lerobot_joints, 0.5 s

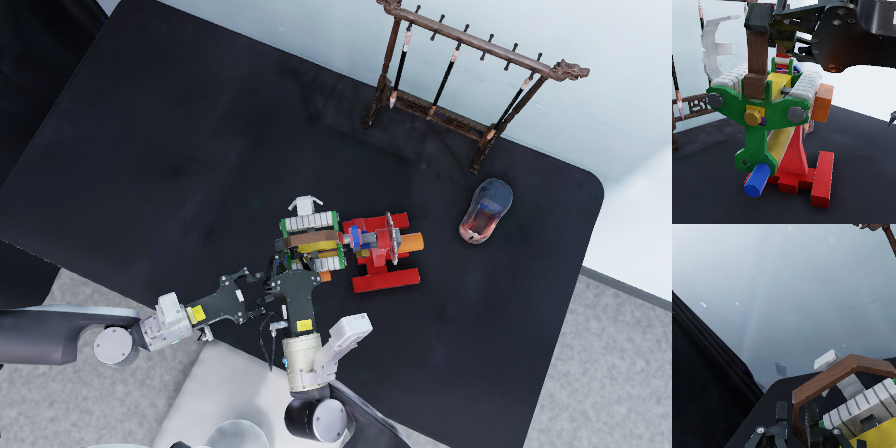R joints 55 46 -97 -122 77 -39 -33, 414 40 280, 78 62 7, 54 -62 -58, 14. L joints -13 60 72 -119 -38 -13 26, 345 73 122, 78 -58 -23, -59 -81 2, 37. Camera 321 -96 1029, 21 11 -97, 48 -88 0
{"right_j1.pos": 54.8, "right_j2.pos": 46.1, "right_j3.pos": -96.8, "right_j4.pos": -122.0, "right_j5.pos": 77.1, "right_j6.pos": -38.9, "right_j7.pos": -33.1, "right_grip.pos": 21, "left_j1.pos": -12.6, "left_j2.pos": 60.5, "left_j3.pos": 71.7, "left_j4.pos": -119.4, "left_j5.pos": -37.7, "left_j6.pos": -12.7, "left_j7.pos": 26.4, "left_grip.pos": 53}

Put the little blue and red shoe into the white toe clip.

{"right_j1.pos": 54.7, "right_j2.pos": 55.8, "right_j3.pos": -97.6, "right_j4.pos": -128.6, "right_j5.pos": 77.8, "right_j6.pos": -39.2, "right_j7.pos": -31.0, "right_grip.pos": 79, "left_j1.pos": -12.6, "left_j2.pos": 60.5, "left_j3.pos": 71.7, "left_j4.pos": -119.4, "left_j5.pos": -37.7, "left_j6.pos": -12.7, "left_j7.pos": 26.4, "left_grip.pos": 55}
